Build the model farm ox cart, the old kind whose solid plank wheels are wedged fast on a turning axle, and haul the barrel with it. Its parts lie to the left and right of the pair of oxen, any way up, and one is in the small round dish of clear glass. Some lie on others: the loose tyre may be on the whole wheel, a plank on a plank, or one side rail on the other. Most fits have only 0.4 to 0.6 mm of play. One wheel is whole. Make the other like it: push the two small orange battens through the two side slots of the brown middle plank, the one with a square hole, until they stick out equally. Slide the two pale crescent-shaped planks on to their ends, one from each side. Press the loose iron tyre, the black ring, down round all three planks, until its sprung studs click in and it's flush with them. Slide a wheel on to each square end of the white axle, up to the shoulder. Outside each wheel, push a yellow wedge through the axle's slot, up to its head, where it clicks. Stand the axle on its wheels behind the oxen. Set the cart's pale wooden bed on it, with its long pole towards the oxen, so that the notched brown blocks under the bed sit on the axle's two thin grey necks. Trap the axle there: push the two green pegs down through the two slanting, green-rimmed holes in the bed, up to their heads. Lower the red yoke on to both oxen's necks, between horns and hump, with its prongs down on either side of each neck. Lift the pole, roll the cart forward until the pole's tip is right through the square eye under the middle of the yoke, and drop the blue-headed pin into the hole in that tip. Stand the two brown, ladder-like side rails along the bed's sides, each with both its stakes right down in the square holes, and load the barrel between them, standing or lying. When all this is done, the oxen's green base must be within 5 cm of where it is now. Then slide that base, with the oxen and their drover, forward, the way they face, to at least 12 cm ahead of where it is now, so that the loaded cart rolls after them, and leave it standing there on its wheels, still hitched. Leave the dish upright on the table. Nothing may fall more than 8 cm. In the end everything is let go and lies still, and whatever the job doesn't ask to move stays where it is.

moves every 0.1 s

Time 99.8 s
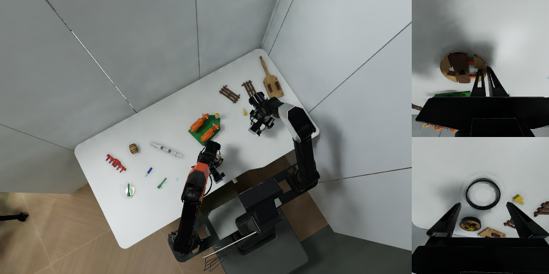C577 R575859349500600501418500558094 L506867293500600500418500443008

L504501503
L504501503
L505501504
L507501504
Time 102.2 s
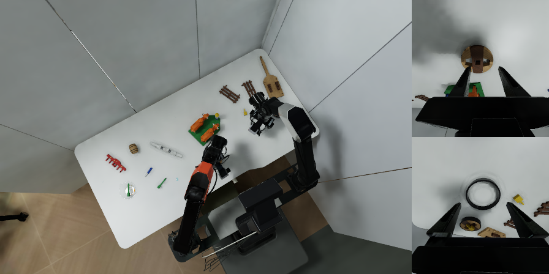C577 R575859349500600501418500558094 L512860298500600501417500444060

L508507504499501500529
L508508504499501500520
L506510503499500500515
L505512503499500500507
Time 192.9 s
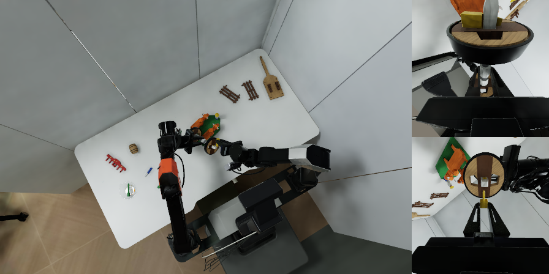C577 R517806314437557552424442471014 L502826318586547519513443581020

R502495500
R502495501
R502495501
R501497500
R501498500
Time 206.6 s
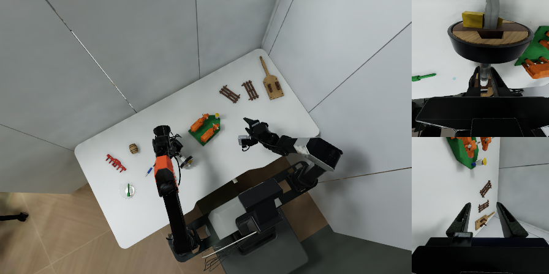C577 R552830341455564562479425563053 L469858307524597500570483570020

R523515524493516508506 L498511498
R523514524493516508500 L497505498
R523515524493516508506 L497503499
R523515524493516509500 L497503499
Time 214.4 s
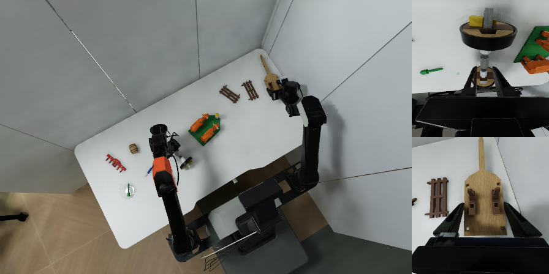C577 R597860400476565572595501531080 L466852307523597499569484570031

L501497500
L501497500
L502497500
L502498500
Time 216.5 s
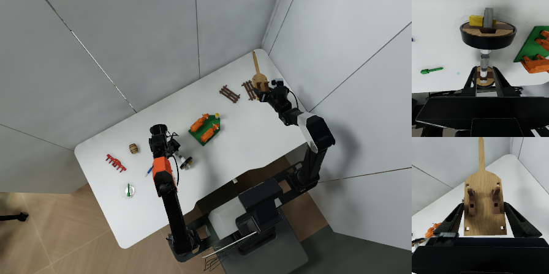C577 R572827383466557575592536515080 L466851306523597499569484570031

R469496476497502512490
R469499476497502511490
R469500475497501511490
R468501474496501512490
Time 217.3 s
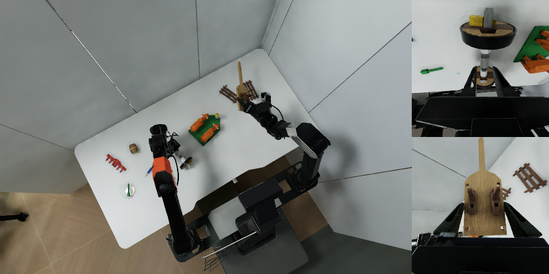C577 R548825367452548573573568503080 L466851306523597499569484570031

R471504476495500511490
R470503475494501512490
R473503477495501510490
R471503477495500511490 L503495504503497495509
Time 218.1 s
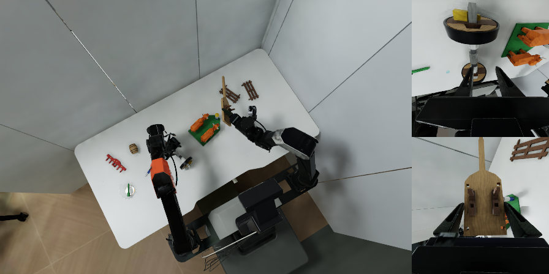C577 R527826352441541569546588487080 L470847310539592510561467572046

R473500479495500510490 L502489509507495491505
R472500478494500510490 L501487509507495491510
R470500478492502513490 L503485509507495488510
R474500480494500510490 L502488508506497491505
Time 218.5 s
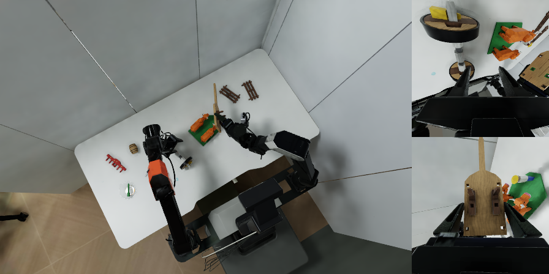C577 R516825344435537567530593477080 L472841314551583521551451571058

R475501480494500511490 L502488509507497490510
R472501479491502514490 L505485512508497487509
R478500482494501509490 L501490507505497492505
R478500481495501508490 L501490507506498492510
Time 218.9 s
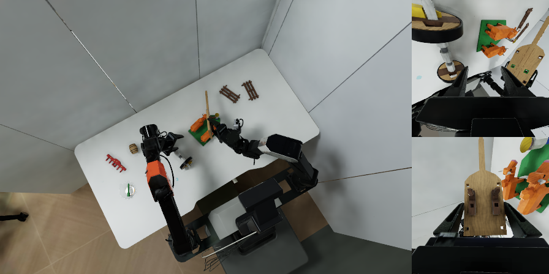C577 R508826338432534565515593467080 L474837318562573529541438567069

R474500480492502511490 L505486509508498488510
R475500480493500510490 L502489508506498491505
R476501480494500509490 L502490508505499492510
R476502481493502509490 L503489509506500490510
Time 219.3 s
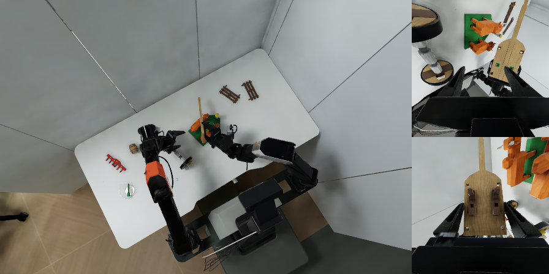C577 R499826332429530564500590457080 L477831321572560536530427562082

R475500480493501509490 L502491509506500491505
R483500485496500505490 L500495506503500494500
R488501488497500504490 L500498505502500495510
R489501489496501504490 L500498505503500495510
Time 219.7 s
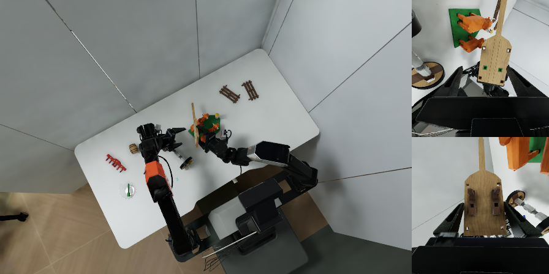C577 R492826327427528563491587451080 L478827323577550539523421557092

R488501489496501504490 L500498505502500495505
R490501490497500503490 L500498504502500496500
R492501492497500503490 L500500503501500497500
R493501493497500503490 L499500503501500497500
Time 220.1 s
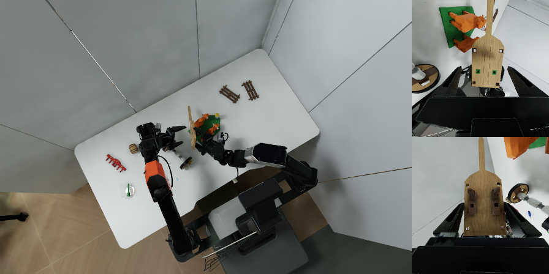C577 R489826325426526562486584448080 L479825324580545539520418554094

R493501492498500502490 L500500503501500497500
R494501492498501502490 L500500503501500497500
R495501493 L499500503501500497500
R497501494 L499502502
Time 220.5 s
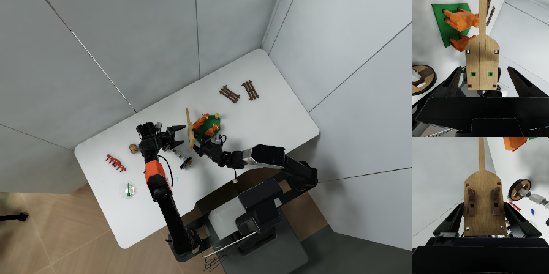C577 R487826323426526562483583446080 L480824325582542540517417552094

R498501496 L498503501
R499501497 L498503501
R500501497 L498502501
R500502497 L498503501
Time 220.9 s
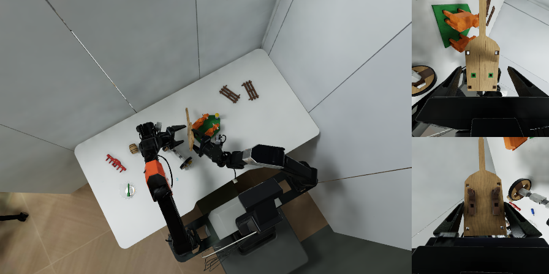C577 R486826323426526562483583446080 L479825325582541540517416552094

R500501497 L498502500
R500501498
hold
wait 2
L506505502
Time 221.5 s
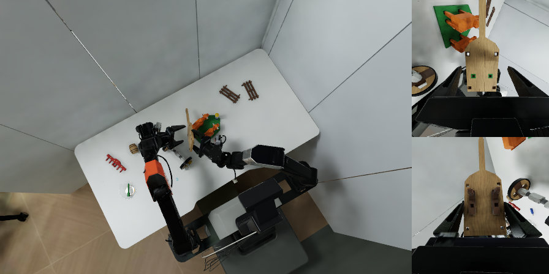C577 R486826323426526562483582446080 L479825326582541541516416552094

L511509504500501500500
L514510502
L514507503
L511505502
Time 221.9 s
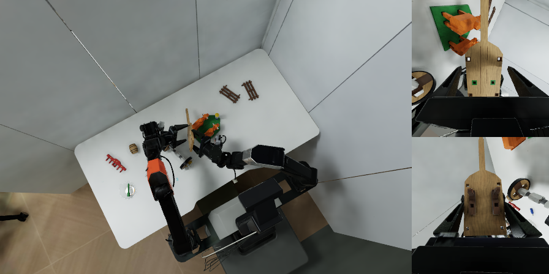C577 R486826323426526562483582446080 L483828327582541540516416552094

L509503503
L508503502
L509502502
L509503502
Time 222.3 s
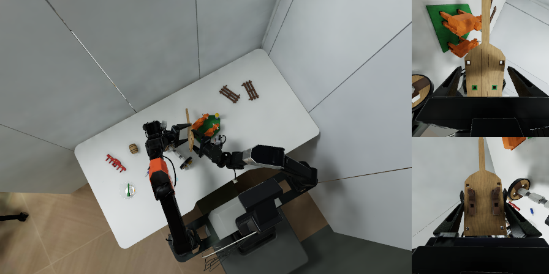C577 R486826323426526562483582446080 L485830329582541540516416552094

L507502502
L505501501500501500460
L502500500500501500460
L502499500500501500460
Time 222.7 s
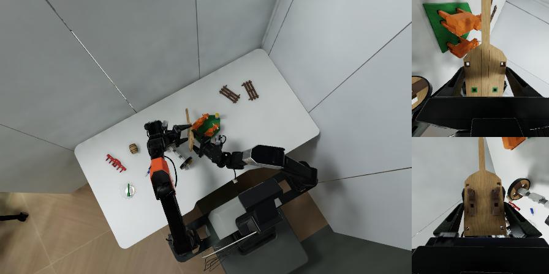C577 R486826323426526562483582446080 L486830329582541539516416552080

L501500499499500500460
L501500499500500500460
hold
hold
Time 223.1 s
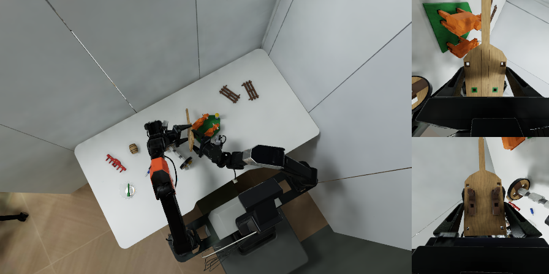C577 R486826323426526562483582446080 L486830329582541539516416552080

hold
hold
R500500500500500501515
R500500500500500501515
R500500500500500501512
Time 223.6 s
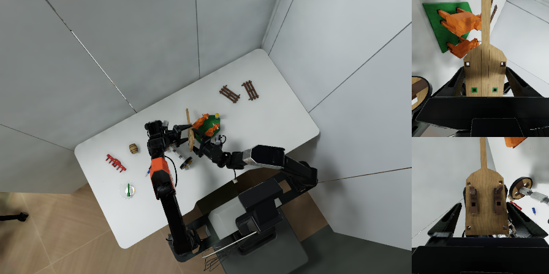C577 R486825323426525563482582446093 L487830329582541539516416552080

R500502500
R500502500
R500502500
hold
R511499494
R522496487
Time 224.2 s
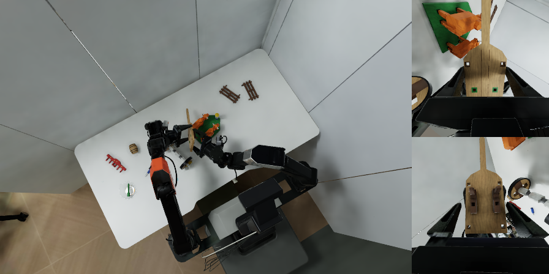C577 R489826322426525563482582446093 L487830329582541539516416552080

R530496483
R534496483
R536499485
R525500489
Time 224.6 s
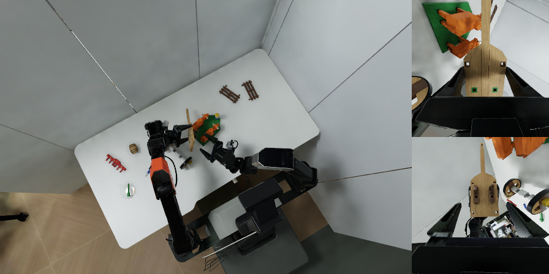C577 R501824316426525562482582446093 L487830329582541539516416552080

R516506486499496494489
R512512480499492490489
R502516477498489486477 L499500498504502507490
R493518478498488485483 L497500496508504513490
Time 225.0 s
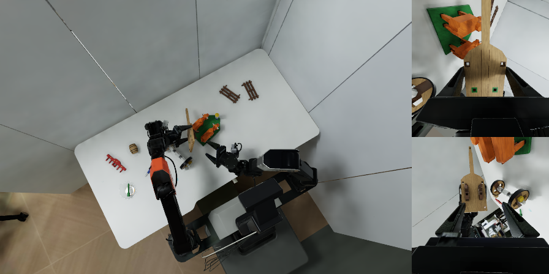C577 R504830309425538554501582443071 L486832328580545539523416549080

R487518479498488485475 L495498493509505515490
R486520479497489485482 L493496490509506515490
R485519479497489485475 L496495492509507515490
R485521478497488484482 L498495495509507515490
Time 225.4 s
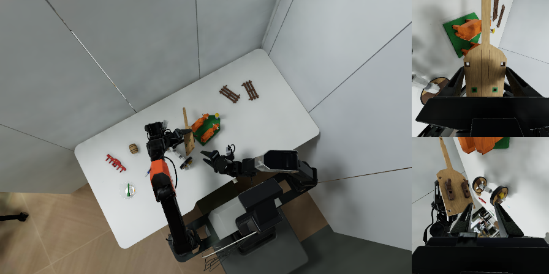C577 R499838301427556539528577442039 L483833325573557538546418535080

R485521478496489484474 L499495497508508515490
R485521478496489484482 L500495496508508514490
R484521478495489485475 L499495497509509514490
R484521478495490485482 L499496495508509515490
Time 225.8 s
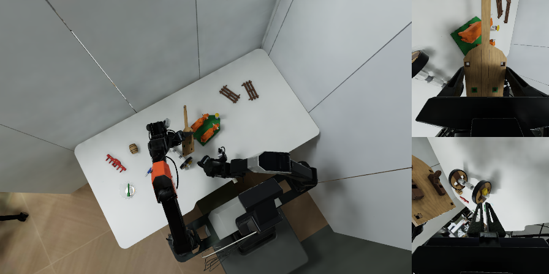C577 R494846292437574525553563444003 L482832324564567537566427519080

R490512487497494491495 L499497495507509514490
R495504495499498497500 L499496495507511514490
L498496495506511514490
L498496496506511514490
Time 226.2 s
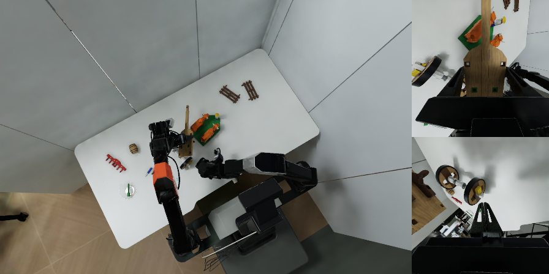C577 R492849290441578521559559444000 L481833322556575535579439503080

L499497496506511514490
L499497495506511513490
L499497495505512513490
L498497495504513513490
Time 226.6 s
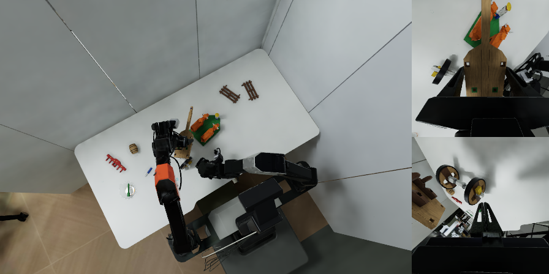C577 R492849290441578521559559444000 L480833320545583532589459482080

L499498496504513513490
L499500497504513513490
L499501496503513513490
L499499496503513512490
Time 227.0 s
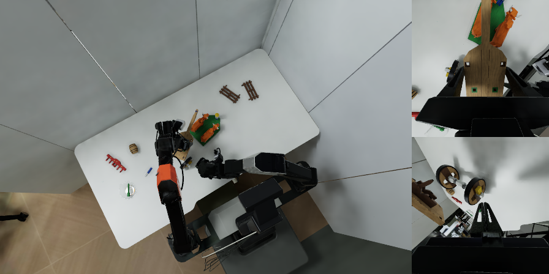C577 R492849290441578521559559445000 L478833318535589528590477463080

L499499496503514512490
L499500497503514513490
L498505494500514512490
L497511491497514511490
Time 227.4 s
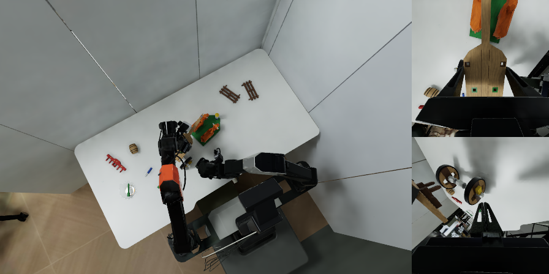C577 R492849290441578521559559445000 L477835316524594524583493444080

L497518492495514510490
L498521494494514510490
L500518496495508506490
L501517498496505503490
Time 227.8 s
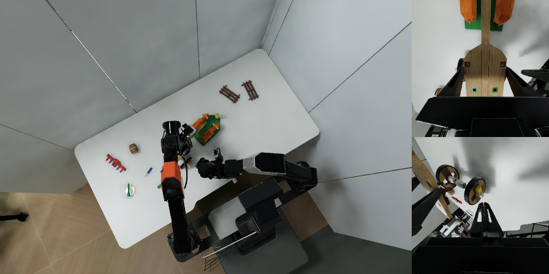C577 R492849290441578521559559445000 L476841314517597516574498433080

L499516498497505504490
L499514498497505504490
L500510498498503502490
L500509498
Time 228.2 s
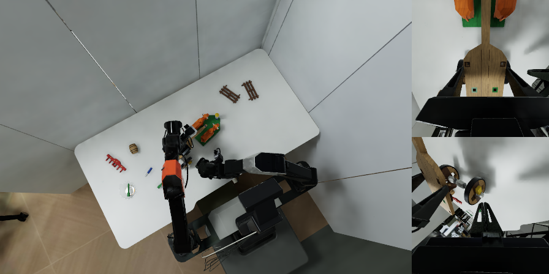C577 R492849290441578521559559445000 L476844314514598514570500429080

L498509498
L498509499
L497509499
L497508499
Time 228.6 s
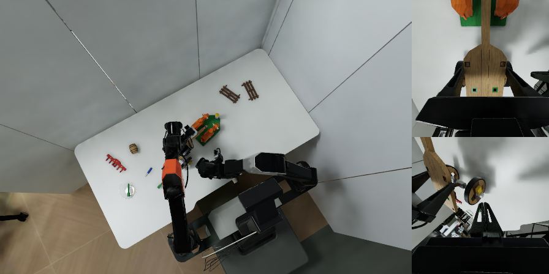C577 R492849290441578521559559445000 L476847314514598514570500429080

L498506498
L498503499
L499501499
hold
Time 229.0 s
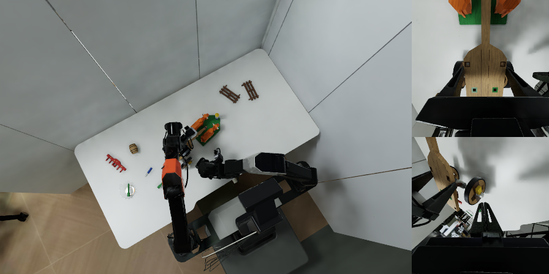C577 R492849290441578521559559445000 L476848314514598513570499429080

L498501499
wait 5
L499503499
L499506499
L499506498
L498506498
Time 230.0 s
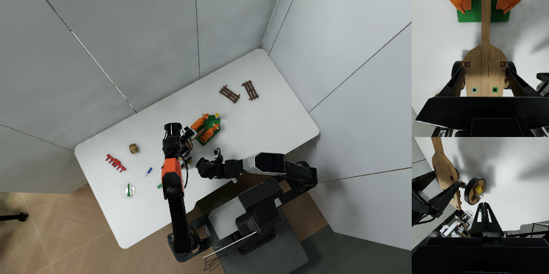C577 R492849290441578521559559445000 L475851313514598513570499429080

L498506498
L498504499
L498503499
L497503498
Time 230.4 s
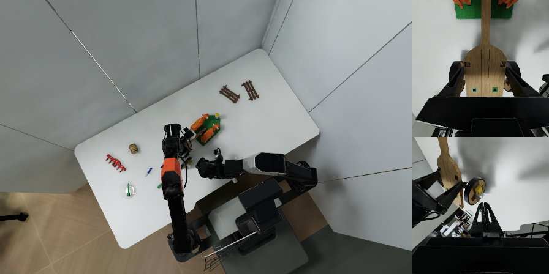C577 R492849290441578521559559445000 L474853312514598512570499429080

L498501498
L498501498
L498501499
L498502498
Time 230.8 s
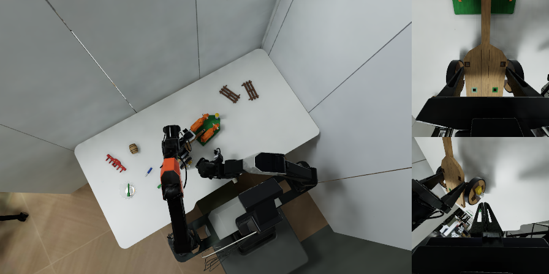C577 R492849290441578521559559445000 L473855312514598512570499429080

L498503499
L499504499
L499504499
L500503499
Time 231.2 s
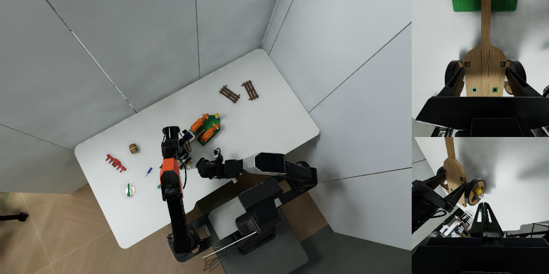C577 R492849290441578521559559445000 L472856311513598513570500429080

hold
hold
hold
L500501501500500500514
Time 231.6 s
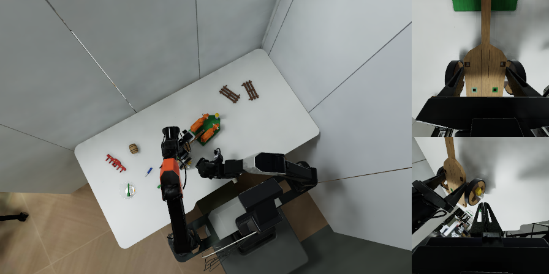C577 R492849290441578521559559445000 L472856311513598513570500429081

L500501500500500500511
L500501500500500500508
hold
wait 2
L498487499
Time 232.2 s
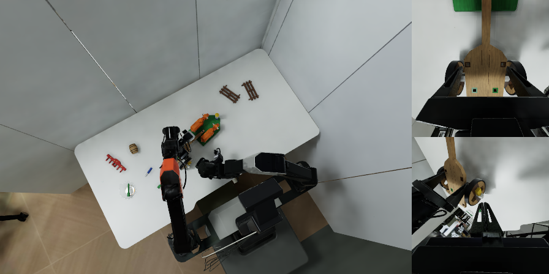C577 R492849290441578521559559445000 L472856311513598513570500429090

L497474497
L493462494501500499500
L491454491502500498500
L484466482503502493487
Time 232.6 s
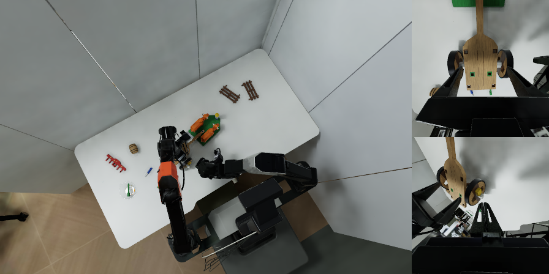C577 R492849290441578521559559445000 L471847307515598509569496428090

L480482475503504489487
L479492473500501491493
L479495473502499491487
L480496471504500489488
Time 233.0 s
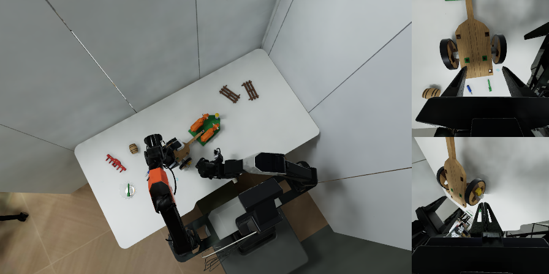C577 R492849290441578521559559445000 L464843297533594512563488423069

L477495468504499489494
L475494468506497490488
L476495468508495491488
L478495470507495492494
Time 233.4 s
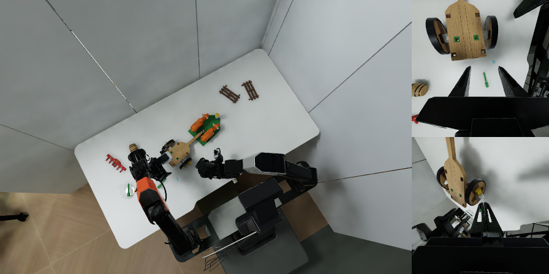C577 R492849290441578521559559445000 L458842287545587519561485422056

L478495470508493493490
L477496469510492492490
L481497474508493494494
L480497474509490496490
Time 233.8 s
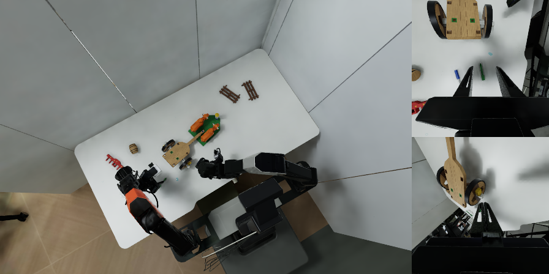C577 R492849290441578521559559445000 L450842275553578534565488425043

L480497472513489495491
L485497478508491497500
L485501480507490499492
L486503481512490499492
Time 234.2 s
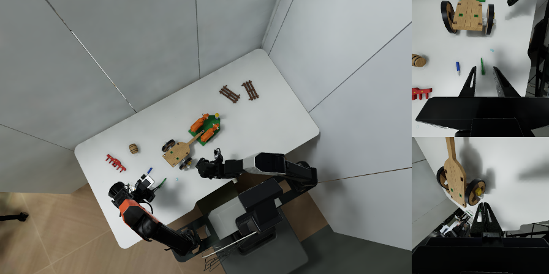C577 R492849290441578521559559445000 L445842268552570548571495430034

L486516479509490498494
L489526483504493499500
L494526488502496499500
L498525493500498498500
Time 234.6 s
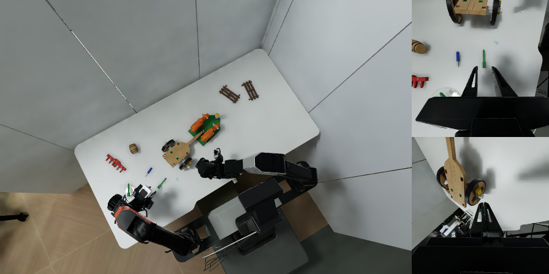C577 R492849290441578521559559445000 L440848262547565560577502437028

L500522497
L502520499
L502516499
L502513500
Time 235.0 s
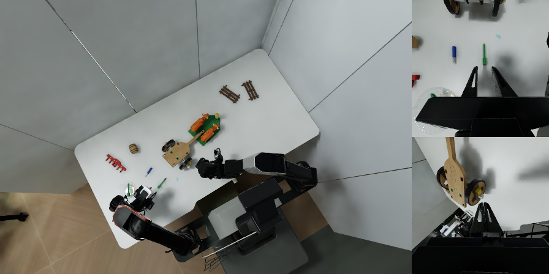C577 R492849290441578521559559445000 L440856261547565560578502437028

L502510500
L502509500
L502509500
L502509500
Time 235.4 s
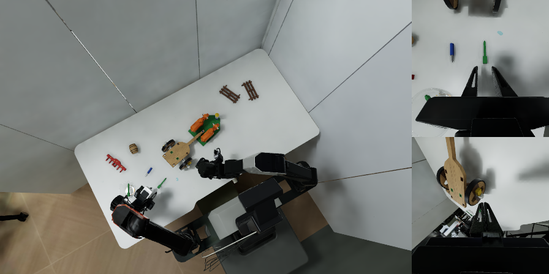C577 R492849290441578521559559445000 L440860261547565560578501437028

L502508500
L502505500
L502502500
hold
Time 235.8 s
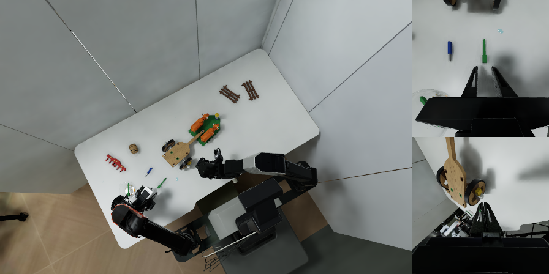C577 R492849290441578521559559445000 L440861261547565560578501437028

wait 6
L504505504
L507509508500500499500
L509509508
L508508506
